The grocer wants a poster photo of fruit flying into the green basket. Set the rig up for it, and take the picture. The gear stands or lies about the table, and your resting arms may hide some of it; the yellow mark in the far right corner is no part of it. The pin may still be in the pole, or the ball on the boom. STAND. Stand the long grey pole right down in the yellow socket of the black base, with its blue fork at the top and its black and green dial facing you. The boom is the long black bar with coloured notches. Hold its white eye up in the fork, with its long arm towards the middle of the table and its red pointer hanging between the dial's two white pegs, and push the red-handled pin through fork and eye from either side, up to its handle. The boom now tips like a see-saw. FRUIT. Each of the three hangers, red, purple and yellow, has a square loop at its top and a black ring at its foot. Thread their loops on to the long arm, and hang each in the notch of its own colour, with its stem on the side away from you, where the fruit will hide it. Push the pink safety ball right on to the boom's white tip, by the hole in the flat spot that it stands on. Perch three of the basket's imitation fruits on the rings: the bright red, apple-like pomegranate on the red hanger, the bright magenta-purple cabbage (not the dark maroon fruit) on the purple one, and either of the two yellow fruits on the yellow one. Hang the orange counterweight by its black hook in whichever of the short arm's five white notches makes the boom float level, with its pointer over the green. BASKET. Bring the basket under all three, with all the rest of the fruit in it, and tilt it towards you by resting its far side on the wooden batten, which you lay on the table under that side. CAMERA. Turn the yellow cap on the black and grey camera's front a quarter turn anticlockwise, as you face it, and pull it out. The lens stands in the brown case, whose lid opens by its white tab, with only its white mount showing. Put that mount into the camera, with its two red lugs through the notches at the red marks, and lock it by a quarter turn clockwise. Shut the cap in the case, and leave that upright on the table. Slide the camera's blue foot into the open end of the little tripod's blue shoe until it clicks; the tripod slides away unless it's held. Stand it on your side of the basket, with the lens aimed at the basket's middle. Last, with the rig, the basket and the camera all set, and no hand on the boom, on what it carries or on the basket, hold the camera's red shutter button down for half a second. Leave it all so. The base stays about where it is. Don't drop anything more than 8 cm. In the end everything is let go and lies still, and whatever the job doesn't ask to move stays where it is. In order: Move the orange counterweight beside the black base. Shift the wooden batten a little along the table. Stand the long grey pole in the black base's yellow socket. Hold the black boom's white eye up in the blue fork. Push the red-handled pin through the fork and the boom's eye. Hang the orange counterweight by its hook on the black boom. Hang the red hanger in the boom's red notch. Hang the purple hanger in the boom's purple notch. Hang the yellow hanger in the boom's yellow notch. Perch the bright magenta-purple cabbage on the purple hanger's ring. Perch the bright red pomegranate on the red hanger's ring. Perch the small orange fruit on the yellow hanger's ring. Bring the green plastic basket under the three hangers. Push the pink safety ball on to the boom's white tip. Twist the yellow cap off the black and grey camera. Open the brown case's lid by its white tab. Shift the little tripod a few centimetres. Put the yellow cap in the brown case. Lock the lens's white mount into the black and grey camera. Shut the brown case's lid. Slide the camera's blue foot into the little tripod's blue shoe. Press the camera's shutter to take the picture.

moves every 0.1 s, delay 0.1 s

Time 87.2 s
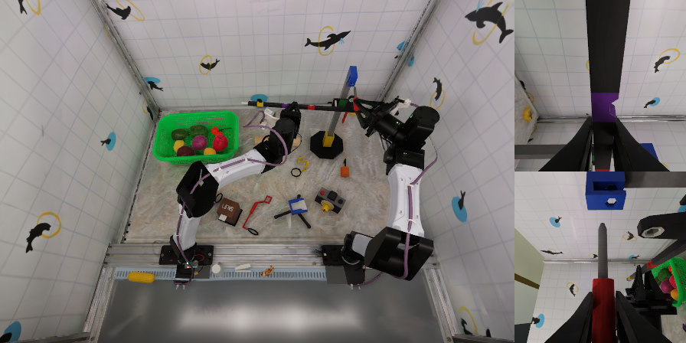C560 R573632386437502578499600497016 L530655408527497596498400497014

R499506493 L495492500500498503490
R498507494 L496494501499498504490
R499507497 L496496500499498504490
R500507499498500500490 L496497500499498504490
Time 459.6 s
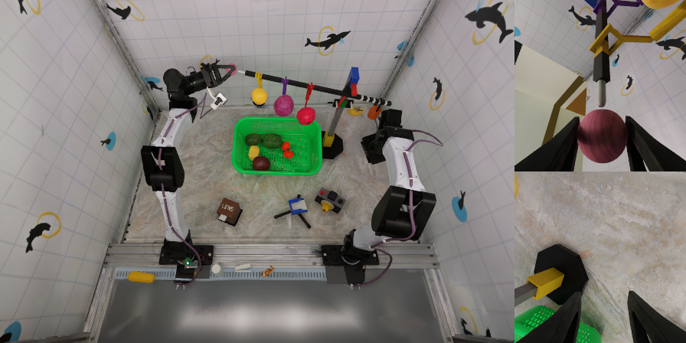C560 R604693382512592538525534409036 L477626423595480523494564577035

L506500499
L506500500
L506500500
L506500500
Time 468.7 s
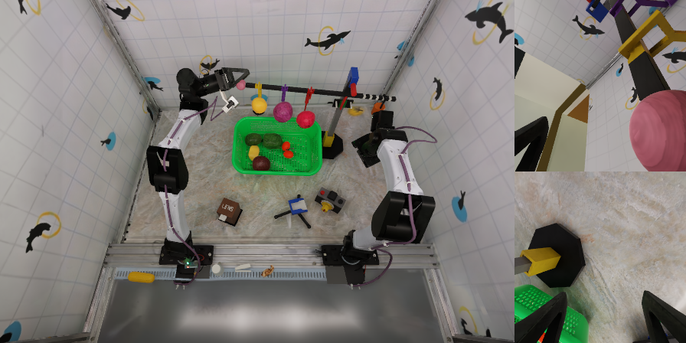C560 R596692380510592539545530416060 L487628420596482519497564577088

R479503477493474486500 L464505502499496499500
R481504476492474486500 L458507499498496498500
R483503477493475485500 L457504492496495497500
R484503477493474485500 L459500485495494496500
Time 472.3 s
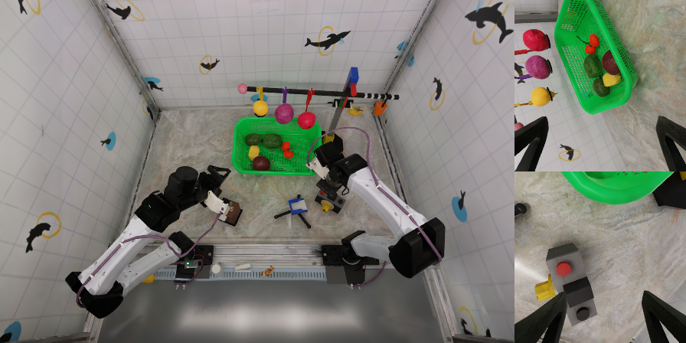C560 R563698354517591537567462564060 L467675343553558562457581461088

R502505485495482490500 L482543484484478504500
R502505485495481490500 L482543484485477504500
R502505485495482490500 L484540485487478504500
R502505485495480490500 L483541485487478505500
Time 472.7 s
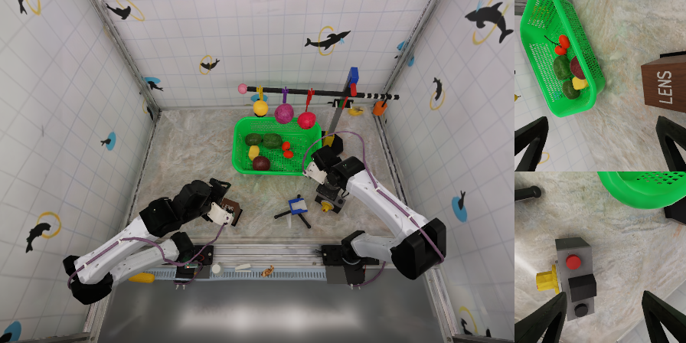C560 R561699352516591537552460576060 L466685334544570556457572445088

R502505484495479489500 L482541485489477505500
R503505485495482490500 L483536488491479504500
R503505485495480490500 L483536489492480506500
R503507485494478489500 L483534491493480506500
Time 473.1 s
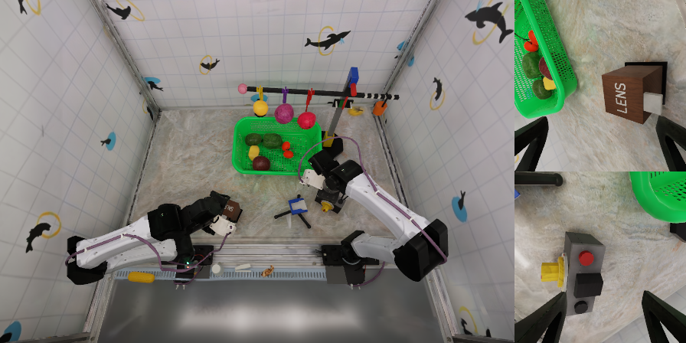C560 R560700349515592537535460585060 L465694327537577552461564433088

R502508483494474488500 L485531492495483506500
R502508482493472488500 L485527496497484506500
R502508482493472488500 L486518502499486504500
R502508483493472488500 L488513506501488504500
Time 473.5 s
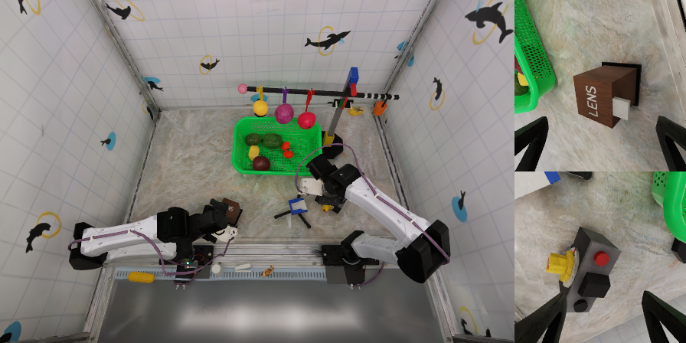C560 R558702346514592537511462592060 L463700322529582549465557426088

R502509482493471488500 L489511507502490504500
R503510482493471487500 L491511507502492504500
R503509482493472488500 L491510507502494504500
R503509483492472488500 L491510507502494504500
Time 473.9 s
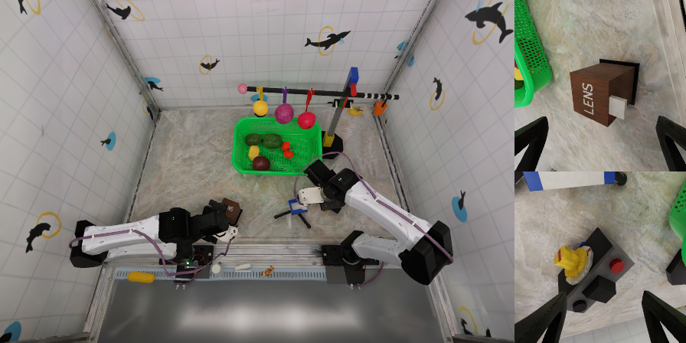C560 R557704342512592536483466592060 L463701322527582550468557424088

R504510483492472487500 L493508506502495503500
R504510482492471487500 L496504504501496502500
R505511482492471486500 L498501503
R506510483492472486500 L499500502
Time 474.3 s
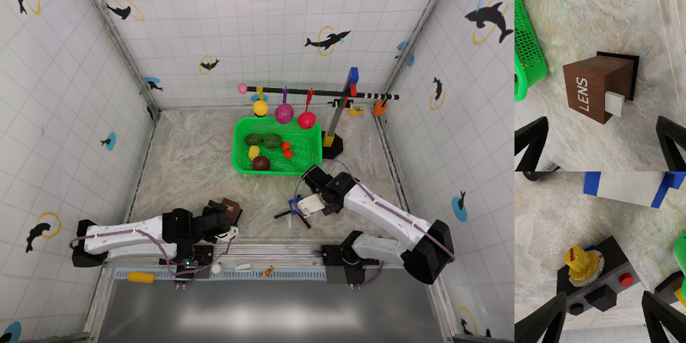C560 R555707338511593534453474584060 L461703323522582552469557424088

R507509484493473486500
R508509485493475486500
R509507486494480488500
R510507487494481488500
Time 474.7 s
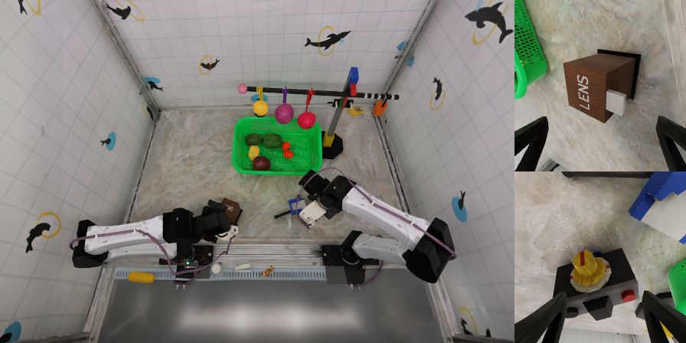C560 R554709336511594533434482573060 L461703323522582552469557424088

R510507487494481487500
R511507487494483488500
R511506488494486489500
R512505489495491491500
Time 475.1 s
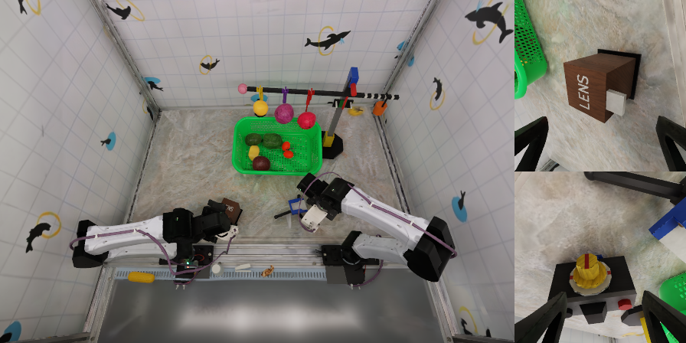C560 R554710334511594532422488561060 L461703323522582552470557424088

R511504490496494492500
R511504491496496493500
R512504491496497493500
R512504491497498493500
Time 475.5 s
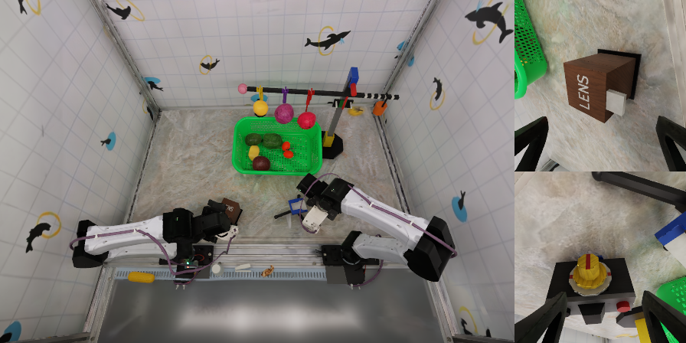C560 R554710334511594532419490558060 L461703323522582552470557424088

R510504492497498494500
R507502494498499496500
R504500497
hold
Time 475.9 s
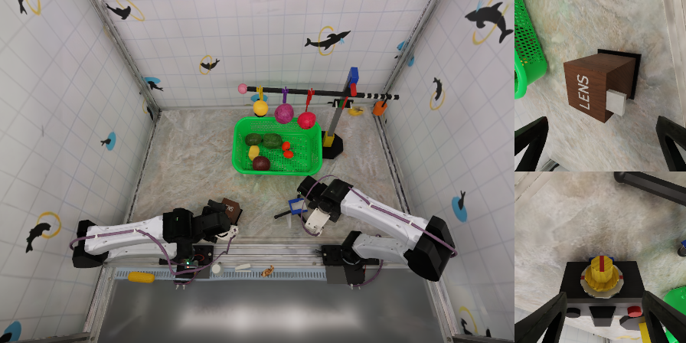C560 R557711332516594530418496557060 L461703323522582552470557424088

hold
hold
hold
hold
R501511504500500501488
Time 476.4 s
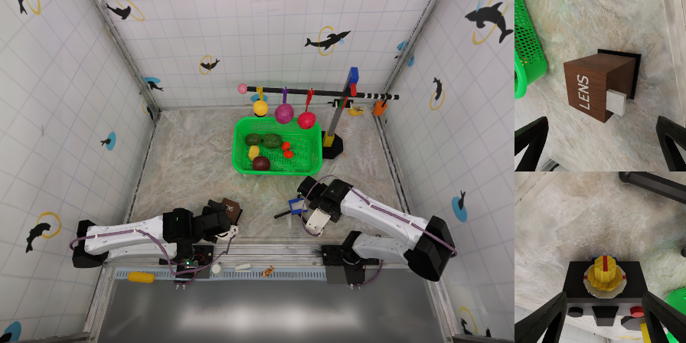C560 R557711332516594529418497557060 L461703323522582552470557424088

R503520507500501501488
R502523509501501502493
R497520514503501504500
R494517516503500505500
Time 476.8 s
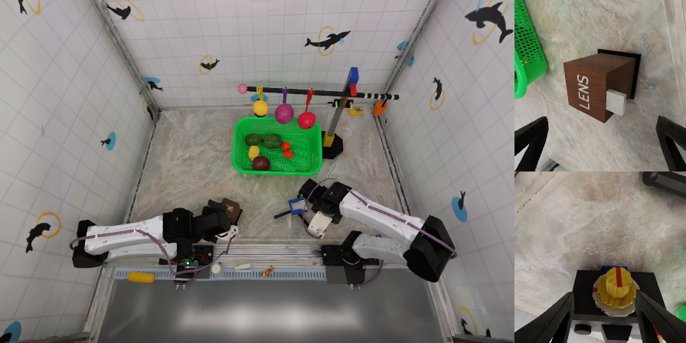C560 R560717331519594527418500557048 L461703323522582552470557424088

R493515516503501504500
R493513514503501504500
R493511513503501504500
R495510512503501504500
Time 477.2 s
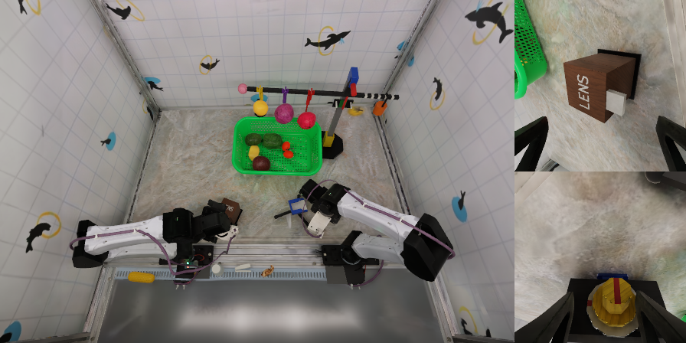C560 R560721332518594528417500556048 L461703323522582552470557424088

R495510512502501504500
R495509511502501503500
R495508510502501503500
R495507510502501504500
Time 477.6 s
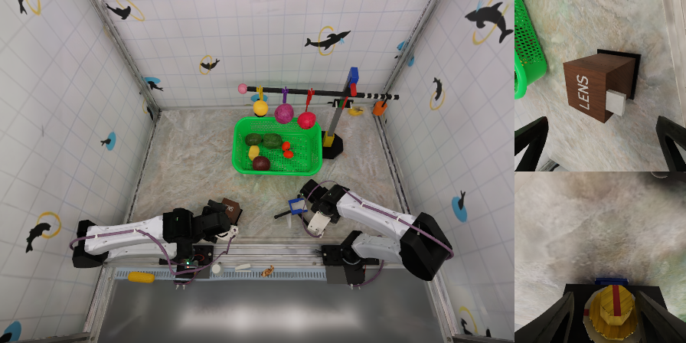C560 R561723334518594528417499556048 L461703323522582552469557423088

R496506509502501503500
R495504508502501503500
R495503507501501503500
R495502507501501503500
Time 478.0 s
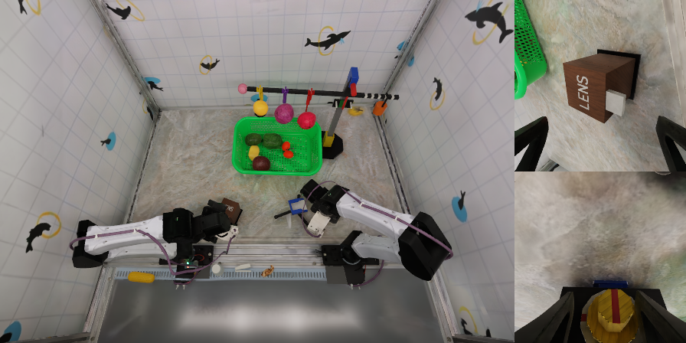C560 R561725334518594529417498556048 L461703323522582552469557423088

R495502507501502503500
R495502507501502503500
R496502505501502503500
R496501504501501503500
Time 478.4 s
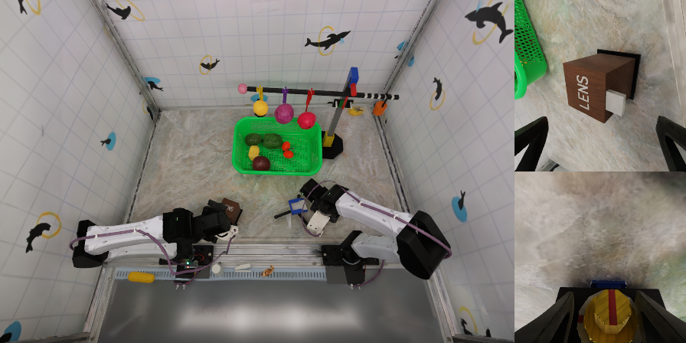C560 R561725335517594529418498557048 L461703323522582552469557423088

R497500502
R498500500
hold
hold
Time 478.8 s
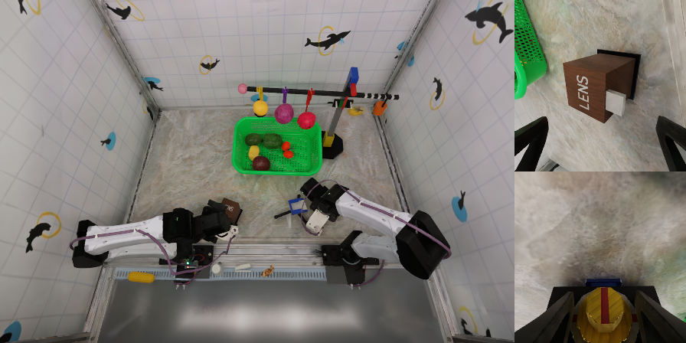C560 R560725336516594530418496557048 L461703323522582552469557423088

R499500499500500500460
R500500499500500500460
R500500499500500500472
R500500499500500500478
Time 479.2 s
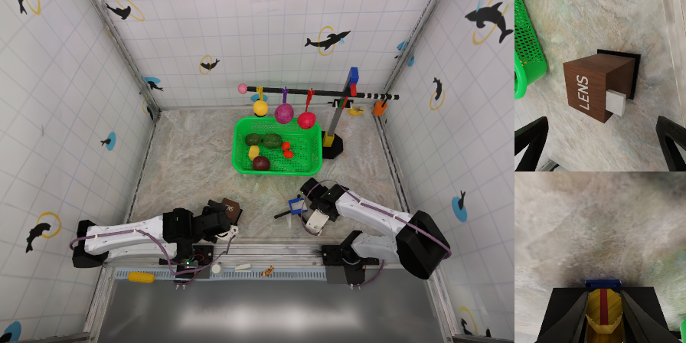C560 R560725336516594530418495557023 L461703323522582552469557423088

R500500499500500500478
R500500499500500500478
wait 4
R500496500
R500492500
R500488500
R500484500
R500478501
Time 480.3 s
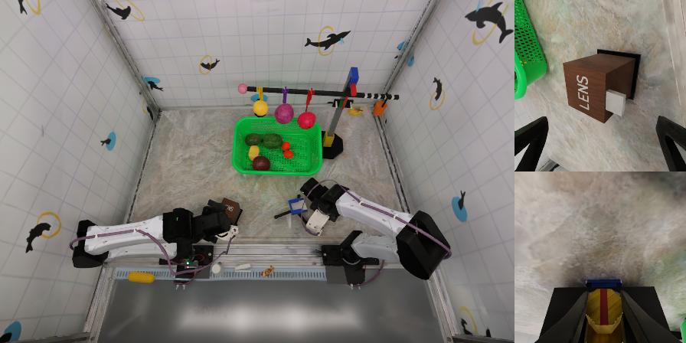C560 R560725336516594530418496557023 L461703323522582552469557423088

R500475501
R499473503
R500473504
R501477503
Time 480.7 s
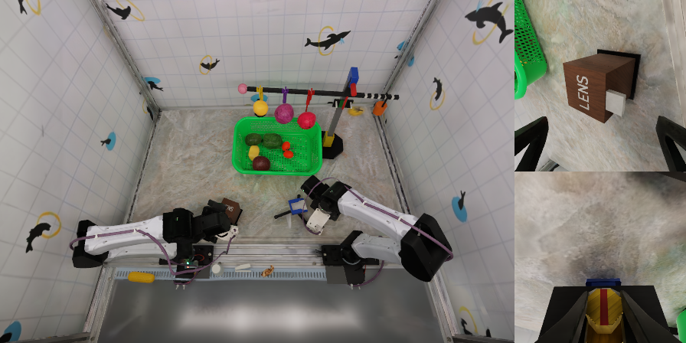C560 R559720335515595528418496557023 L461703323522582552469557423088

R501480503
R501484503
R500486504
R500487505
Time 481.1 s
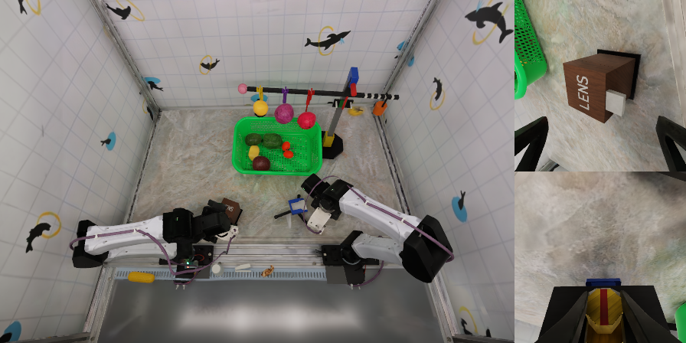C560 R560718335516595527418497557023 L461703323522582552469557423088

R499487505503500500490
R499487506503500500490
R499487506503500500490
R499490506503500500490
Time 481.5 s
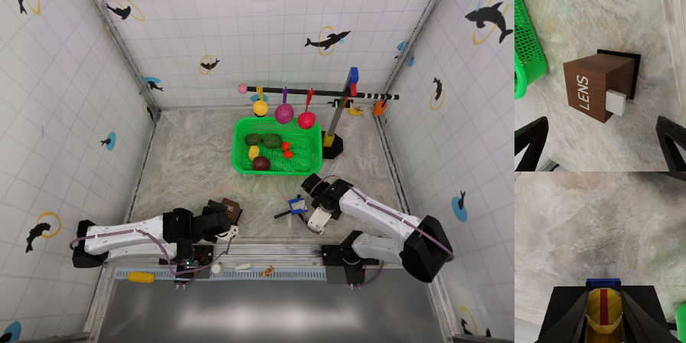C560 R559716335515595528418496557023 L461703323522582552469557423088

R501494503
R503497501
R502498501
R501498502
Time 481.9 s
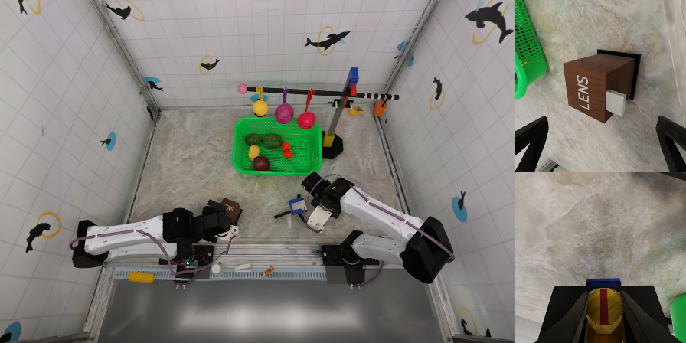C560 R559715335515595528418496557023 L461703323522582552469557423088

R501499503
R501500502
hold
hold
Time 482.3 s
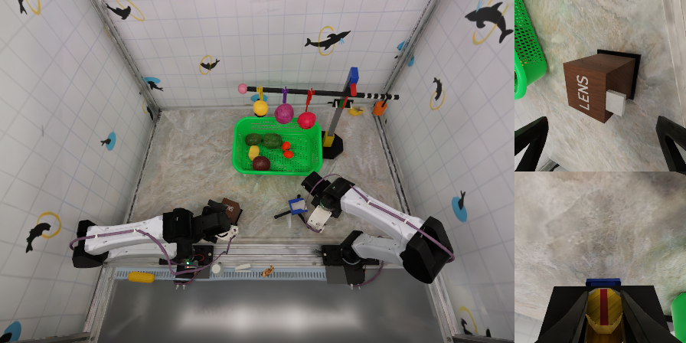C560 R560715336516594529418496557023 L461703323522582552469557423088

hold
hold
R503497502501506506490
R507494504501511512490
R507492506501516517490
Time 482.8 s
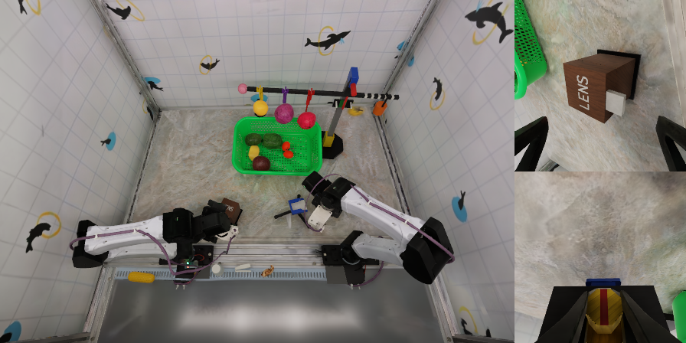C560 R561714336516594530420494560023 L461703323522582552469557423088

R501494505500517520490
R494496505500516521490
R490496507500516522490
R488494511502517524490
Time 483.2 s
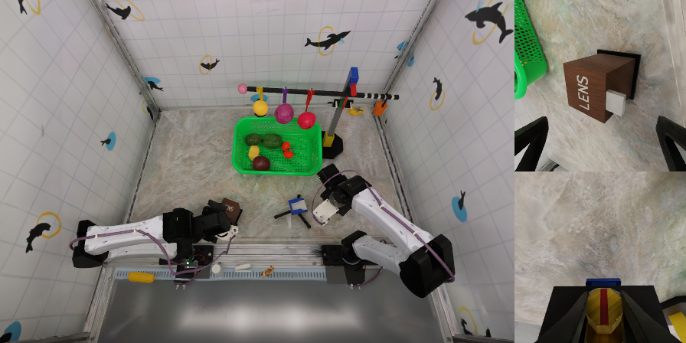C560 R566712338508596528437483576023 L461703323522582552469557423088

R486493513503518524490
R485492516505519525490
R484491518506519526490
R485490520507519527490
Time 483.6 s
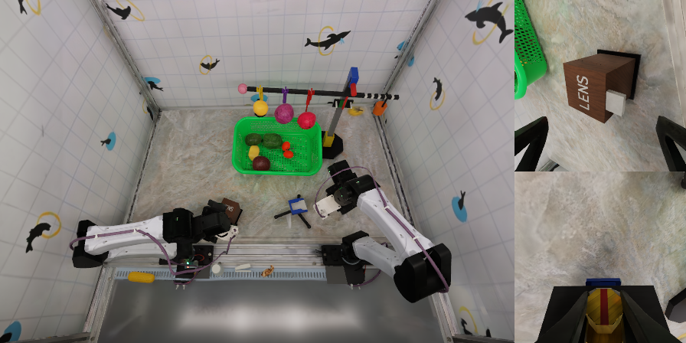C560 R567711340500596528454475585023 L461703323522582552469557423088

R485489521507519527490
R485490521507518527490
R486490521507518527490
R487490522508518527490
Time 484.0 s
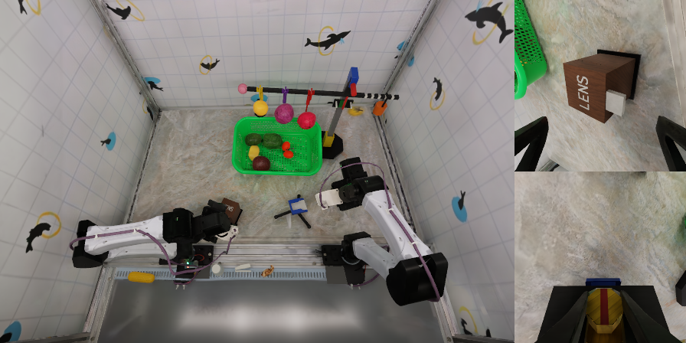C560 R568709343490594533479466592023 L461703323522582552469557423088

R488491521509517528490
R489492521509516528490
R489494520509516528490
R490493520509515528490
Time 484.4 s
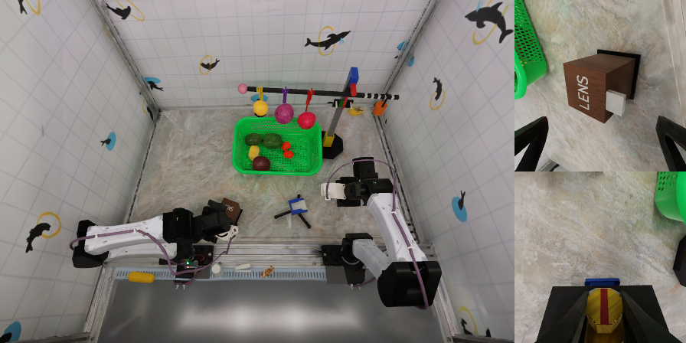C560 R570707348480589542509459591023 L461703323522582552469557423088

R491492521510515528490
R493491522511515529490
R494490522512514529490
R496490522513514529490
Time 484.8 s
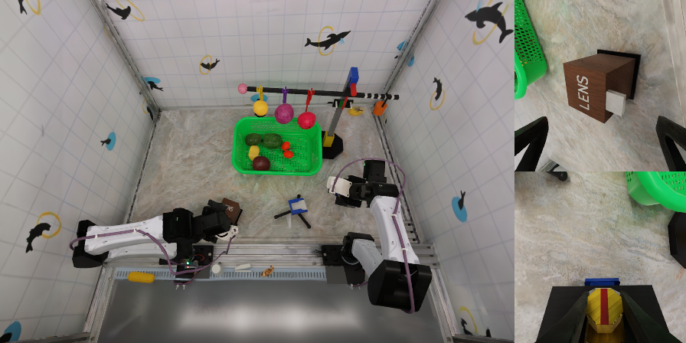C560 R573707350474583549533460586023 L461703323522582552469557423088

R497488522514513528490
R499488523514512528490
R500487523515512528490
R503488523515511528490
